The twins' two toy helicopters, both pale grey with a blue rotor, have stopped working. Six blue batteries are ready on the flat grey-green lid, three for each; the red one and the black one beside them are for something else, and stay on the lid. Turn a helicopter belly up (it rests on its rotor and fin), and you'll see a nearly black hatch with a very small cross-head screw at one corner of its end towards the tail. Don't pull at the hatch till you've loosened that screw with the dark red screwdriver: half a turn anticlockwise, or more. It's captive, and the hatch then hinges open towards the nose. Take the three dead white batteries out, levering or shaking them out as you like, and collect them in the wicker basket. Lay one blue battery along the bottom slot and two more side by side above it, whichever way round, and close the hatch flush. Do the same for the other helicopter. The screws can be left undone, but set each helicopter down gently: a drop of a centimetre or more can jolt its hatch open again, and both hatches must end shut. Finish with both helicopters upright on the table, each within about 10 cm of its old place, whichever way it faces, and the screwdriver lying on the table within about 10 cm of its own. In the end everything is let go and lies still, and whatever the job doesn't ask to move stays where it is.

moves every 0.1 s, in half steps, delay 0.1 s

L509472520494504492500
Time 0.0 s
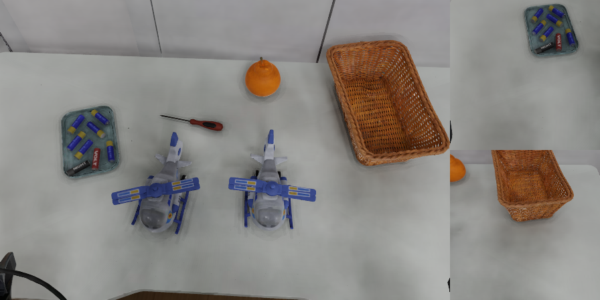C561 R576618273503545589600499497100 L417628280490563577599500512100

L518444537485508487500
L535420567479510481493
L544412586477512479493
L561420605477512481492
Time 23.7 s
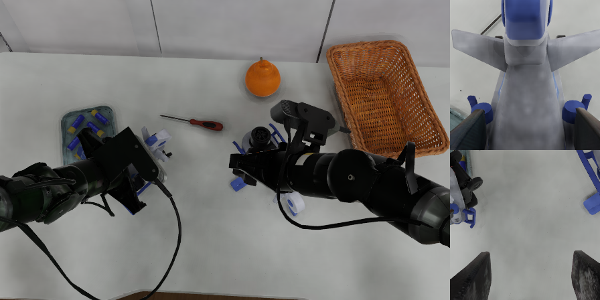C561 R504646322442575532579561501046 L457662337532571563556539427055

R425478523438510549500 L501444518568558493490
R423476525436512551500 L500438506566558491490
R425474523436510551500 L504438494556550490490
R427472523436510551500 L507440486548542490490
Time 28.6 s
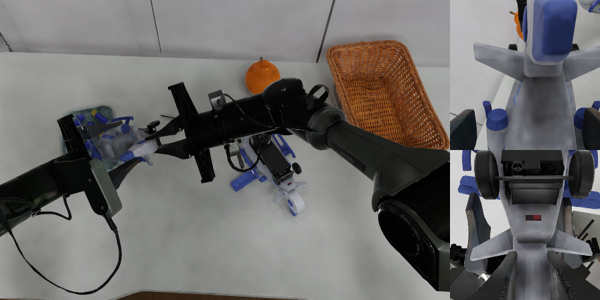C561 R467642332408539499529567432016 L456649338563535570534568435068

R500490496 L500506496
R498492496 L500506496
R498492496 L500506498
R498494498 L479494477
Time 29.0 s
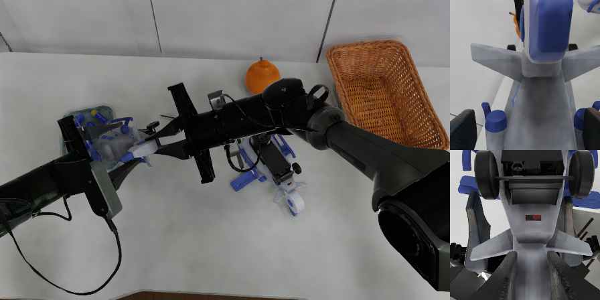C561 R467641331408538498529567432016 L456650338563535570534568435068

R500494500 L458482454
R500496502 L441466437
R500498502 L439456429
R506502494518496489490 L458452460491492484500
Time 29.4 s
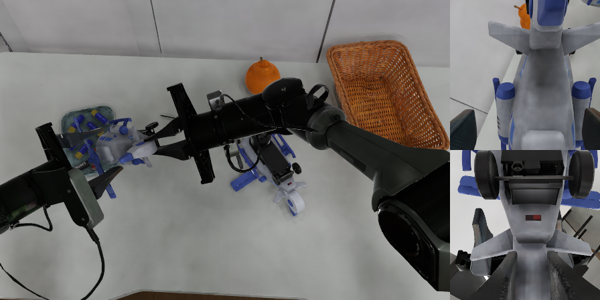C561 R467641331407538497530567432016 L447645331561534571535569437068

R511504487533490479490 L476450493487480469500
R517510483551486466490 L487442525482468453500
R521516481560486459490 L486434543482460445500
R523524487564486457490 L486428549483460437494
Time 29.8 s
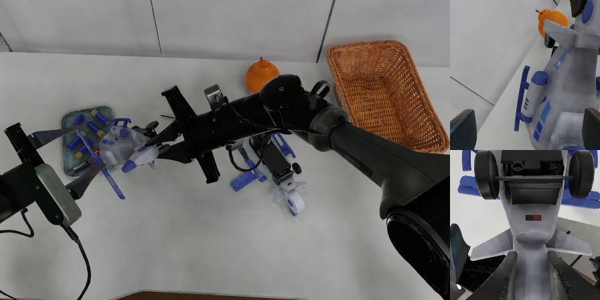C561 R468641327413550499544575451016 L443636332557528577557554438068

R526526493566486459490 L482430553483460437494
R526526501568486461490 L482432551483464435494
R526524507570486461490 L484434547483466435500
R525522513572486463490 L486436543483470433500
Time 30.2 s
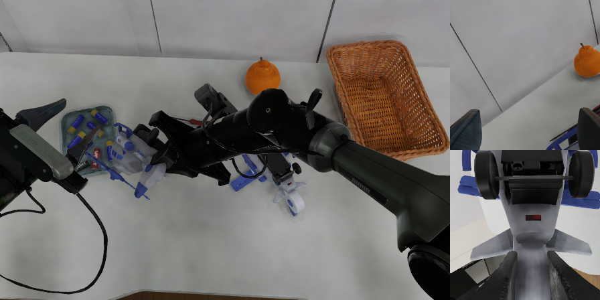C561 R471645322425566508564575483016 L441627339548516586583523449060

R523520517574484463490 L488440541483472431500
R519522519575482467490 L490444536483474429500
R515520521577482469490 L489446532485476429500
R511522522577480471490 L491452528485478429495
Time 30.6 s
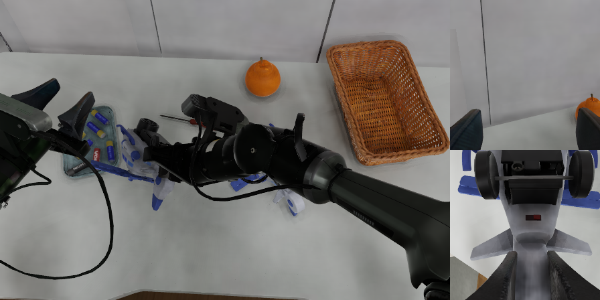C561 R474650321436573523577562517016 L440619345539508592591485462060

R507520520579478473490 L493454526483482429495
R507526518579472475490 L497460524483484427495
R505528514579470479490 L499462522483486427500
R510538508577466481490 L501468520483486427500
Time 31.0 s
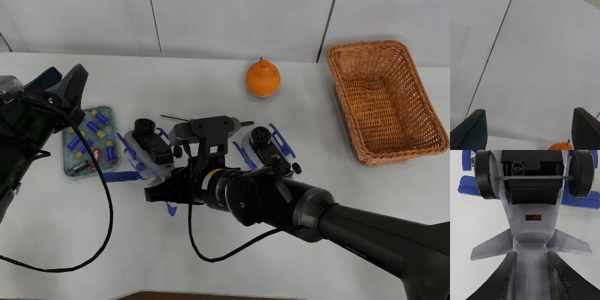C561 R477658320443573539580537548016 L440614349532503595581447475053

R514548503577462483490 L501470518483488427500
R526560495567462485490 L503474516481490427500
R534566489560462489490 L507478514481490427500
R520556493540474498490 L511482512481492427495
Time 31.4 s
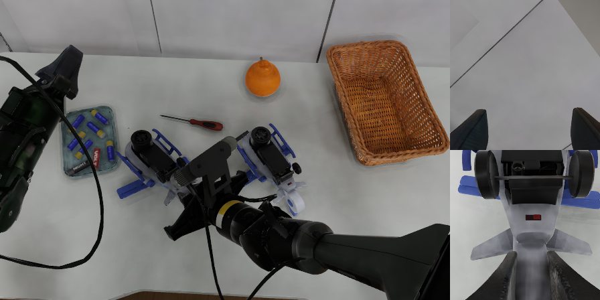C561 R483670317443566549570507572016 L441612351525502597554417487053

R504546502526484505490 L511484512483492427495
R494524510516494509490 L512488509483494427500
R494512510510496510490 L516490507481494425500
R498514504506496506490 L518496507479494425500
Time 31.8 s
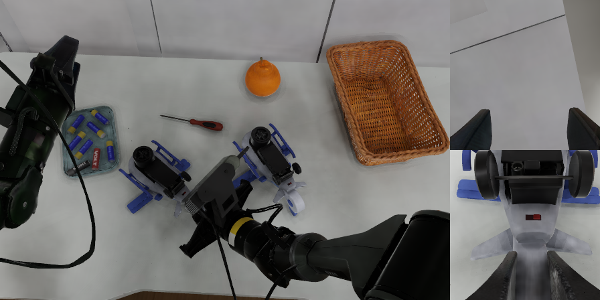C561 R484677317440561551565501576016 L443611353520502598517401499048

R498516502506498506490 L520500507479494427500
R500512502504498504490 L522500505479494427500
R500512500 L524502503481496427500
R502510498502498502530 L526506503479496427494
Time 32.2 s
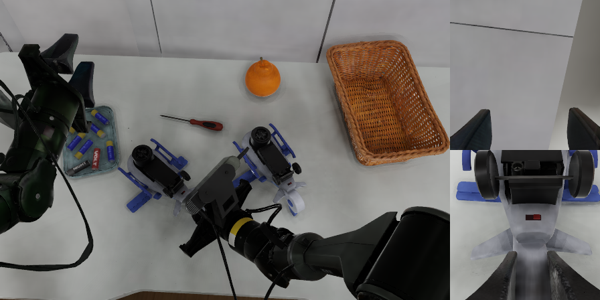C561 R483677318439559552565501576016 L446611353515505599476403509048

R502510498502498502530 L528508503479496427494
R502510498502498502524 L528506503481496439500
R502510498502498502505 L526506501484498447500
R502510498 L518502501491500468500
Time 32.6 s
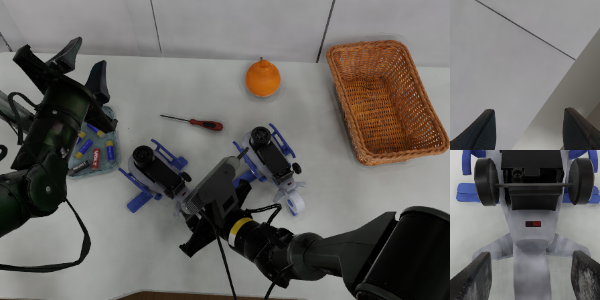C561 R483677318438558552565500576045 L449612353513510599443420516043

R504508498 L514500501495502484500
R523490483 L512496501498504494500
R543472468 L512496499
R547444486504500492500 L512494501
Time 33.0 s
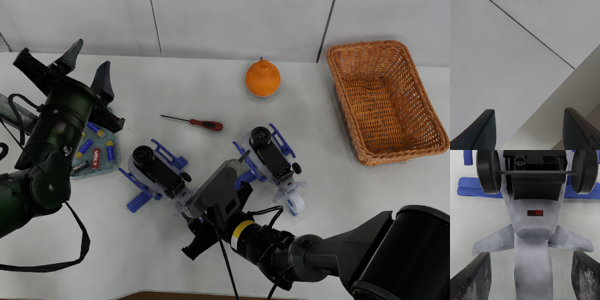C561 R486678315438560551564500577045 L450613353513511599437424517043

R539420512509500484500 L512494501
R522408555509500474500 L510494500
R514408581503502468500 L508496500
R503420608491508474496 L504498500
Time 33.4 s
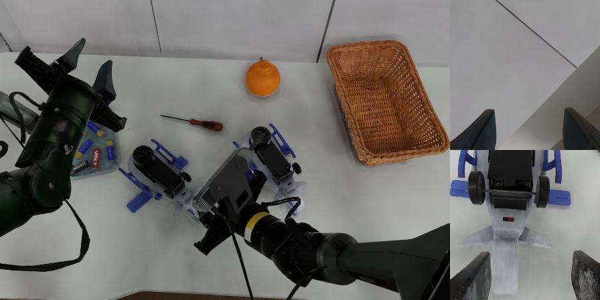C561 R490665322445563554563489577045 L451613353514512598436425518043

R495434618481510483500 L502496500
R491474622476508491500
R489516623472506493500
R491556615472496493500
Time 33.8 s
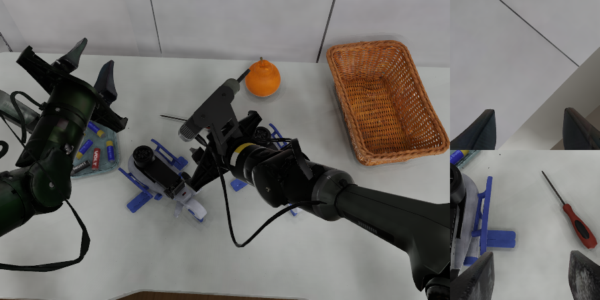C561 R489657344452571552566490574042 L451612353515511598437425518043

R491576607470490493500
R498582596476476491495
R502580586478468491495
R505568562486462493500
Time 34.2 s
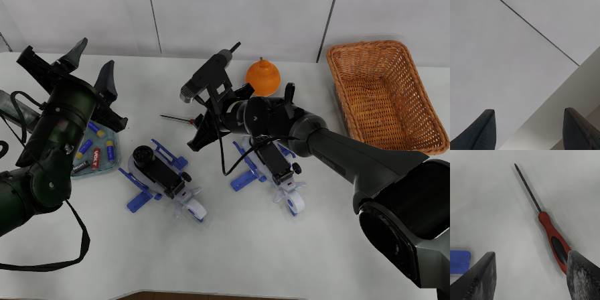C561 R489671363453579539560497580037 L451612353515511598437425518043

R506554542488462497500
R499528516492474500500
R492506500494484502500
R488492493496492504500
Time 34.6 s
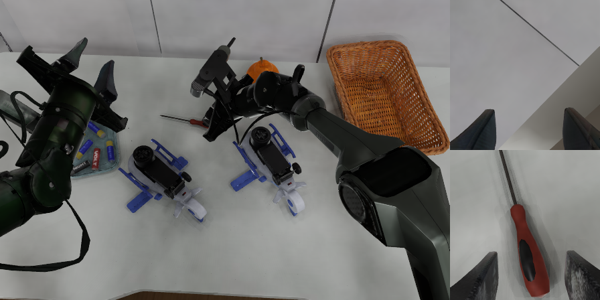C561 R492680369451582528548499588037 L451612353515511598437425518043

R486486491498494504500
R488486493496496504500
R488488493
R490488492
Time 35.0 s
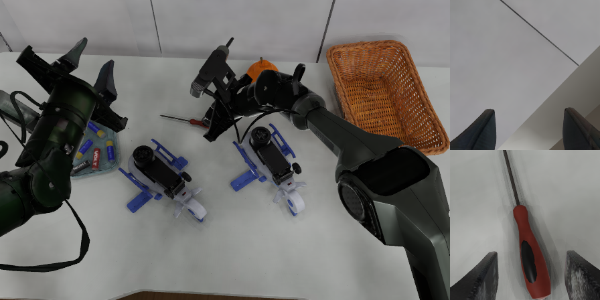C561 R491679369450582527547500589037 L451612353515511598437425518043

R494494494
R496498496
hold
hold
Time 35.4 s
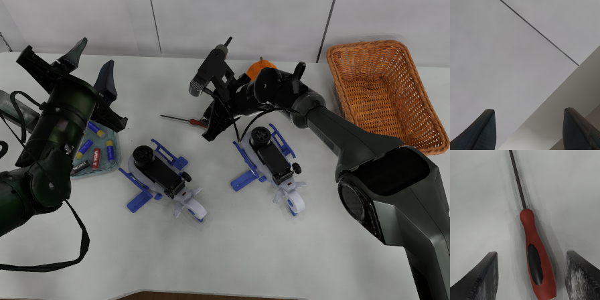C561 R490679368449582526546501589037 L451612353515511598437425518043

hold
R482522509502500502500
R467548519504498504500
R461564524504498504500
R461570522504496504500
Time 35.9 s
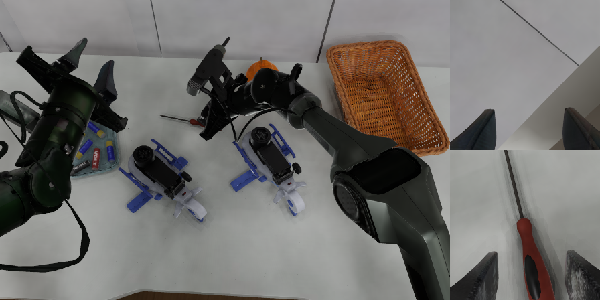C561 R487683371447581526546502589037 L451612353515511598437425518043

R467554517
R473536517
R485518513
R492508508
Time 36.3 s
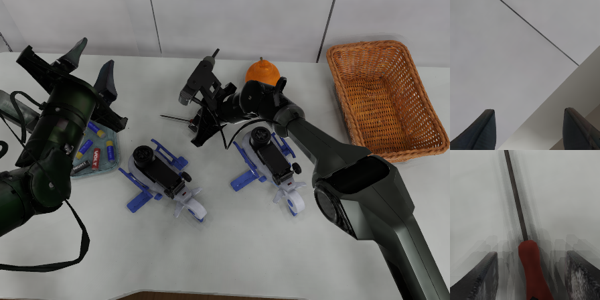C561 R482691373445579526545502589037 L451612353515511598437425518043

R498506502
R500506502
R502506500502500498463
R502506500500500498463
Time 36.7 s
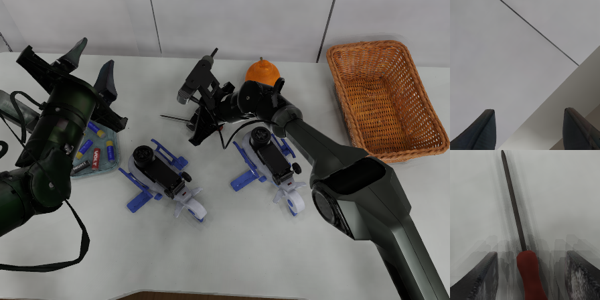C561 R482691373445579526545502589023 L451612353515511598437425518043

R502506500500500498478
R502506500500500498488
R502506500500500498488
R502504500500500498488
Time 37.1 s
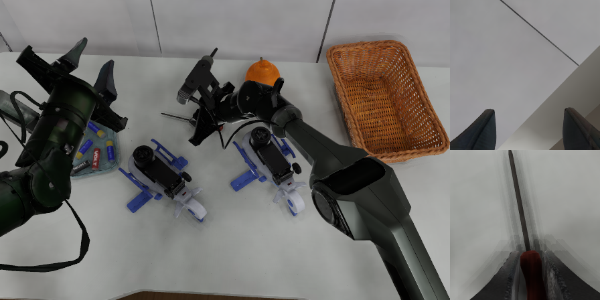C561 R482691373445579527545501589013 L451612353515511598437425518043

R502504500
hold
R500504500
R500504498
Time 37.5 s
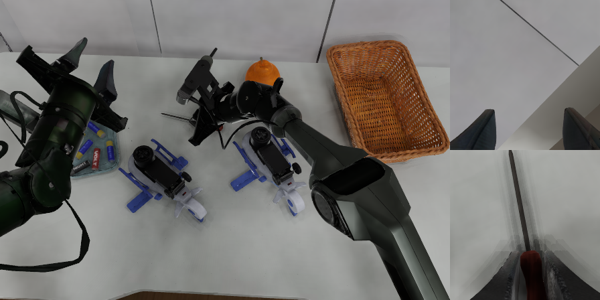C561 R482691373446580527545501589013 L451612353515511598437425518043

hold
hold
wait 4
R500476498 L505514474504500502500
R498450498 L508528450510500502500
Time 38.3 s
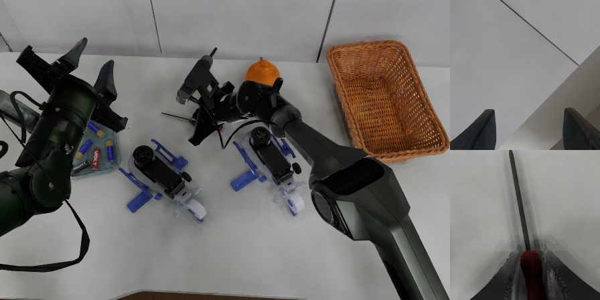C561 R482691373446580527545501589013 L452612353515511598437425518043

R488432497492518506490 L524560447510496504500
R480414499484534511490 L532582459508490506500
R466396503481550519490 L533574485506490504500
R458388504481558523490 L526560503504492502500
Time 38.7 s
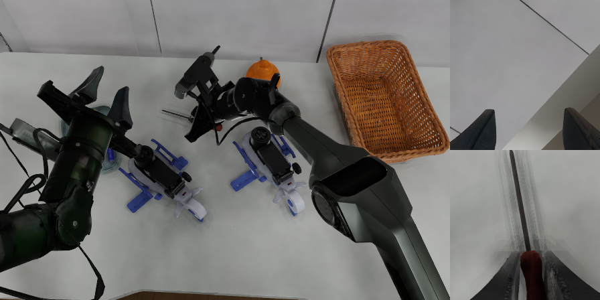C561 R481685372449581527558509581013 L458623346514507599440421514043

R456382506481564527490 L514534507
R458378506483566529490 L506516504
R462376506485566533490 L500504502
R464374506488564535490
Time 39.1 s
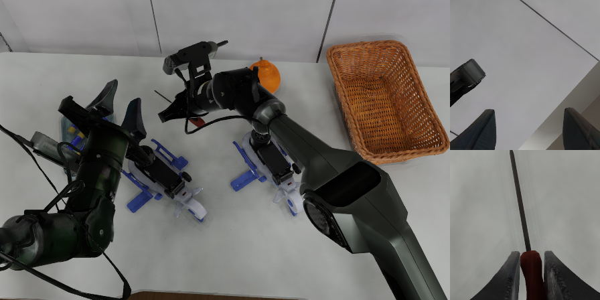C561 R474673371451580536581525553013 L459627347513506599440421513043

R466372505490564538490
R468370503490564540490
R470368499492562544490
R472368497492560546490
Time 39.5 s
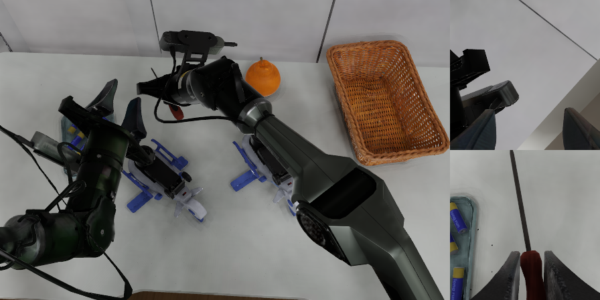C561 R468659371453575547588543519013 L459627347513505599440421512043

R474366497494558550490
R474364495496556552490
R478364493496554552490
R480364491498550554490
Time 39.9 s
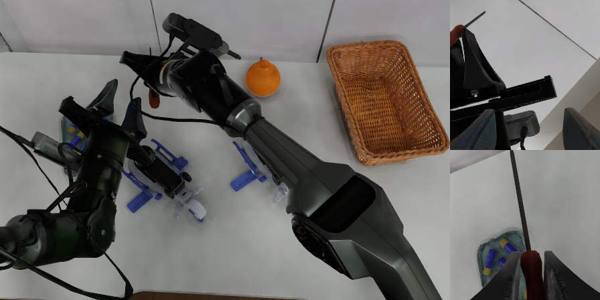C561 R463645371454567558577563489013 L459627347513505599440421512043

R486380493500540546490
R490394494500532540490
R494420498503518526490
R500442498505510516490
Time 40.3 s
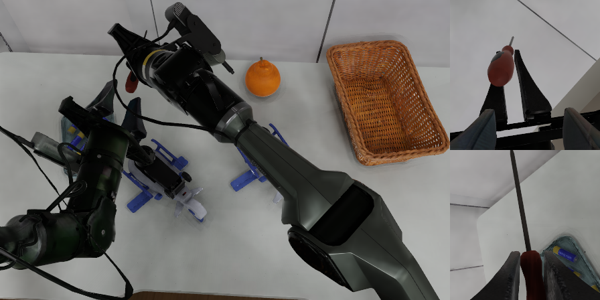C561 R460633370453559566559576473013 L459627347512505599440421512043

R502456500504504508490
R502458500506502506490
R500458502506500506490
R500462502506500506490
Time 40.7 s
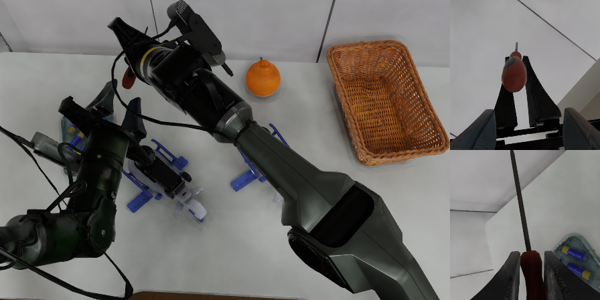C561 R460632370454559566558577472013 L459627347512505599440421512043

R500464500506500504490
R500470500504500504490
R500480500
R500492500
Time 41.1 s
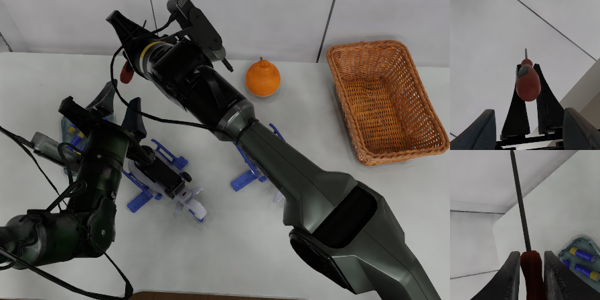C561 R460628370453556568556579474013 L459627347512505599440421512043

hold
hold
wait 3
L497500522502506500500
L492500546506510498500
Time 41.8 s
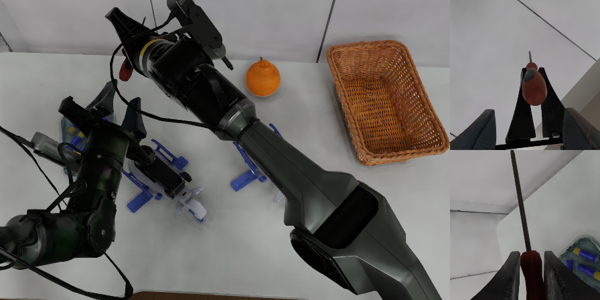C561 R460627370453556568556579474013 L459627347513505599440421512043

L499500560506510498500
L511500562502510498500
L514500551500506500500
L512502542
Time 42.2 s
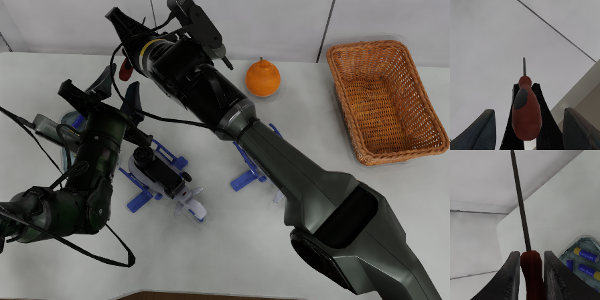C561 R460627370453556568556579474013 L459627357516502599438422511043

L507504526
L503504512
L504504504
L504504502
